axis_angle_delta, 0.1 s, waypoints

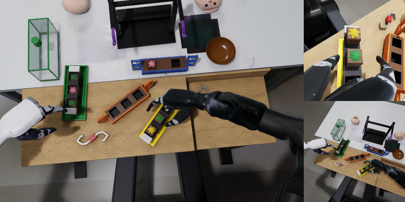R 386 -16 84, -46 55 -69, 64 75 17, 67, tips -3 83 171, -6 167 185, -15 93 120, -33 96 122, -55 97 120. L 372 265 228, -7 -59 -81, 72 -59 37, 52, tips -1 102 160, -1 177 166, 8 104 106, 27 105 107, 46 109 109. Camera 223 20 1014, 23 -2 -97, -7 -100 0

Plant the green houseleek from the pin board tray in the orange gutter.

right position: 0.0 0.0 0.0; rotation: 0.61 0.41 -0.68 0.9; gripper: 3.0; thumb: 0.0 0.4 -0.1; index: 0.1 -1.2 0.2; middle: 0.0 0.0 0.0
left position: 0.1 0.1 0.0; rotation: 0.26 -0.83 -0.48 0.2; gripper: 5.7; thumb: 0.0 0.1 0.0; index: 0.0 -0.1 0.0
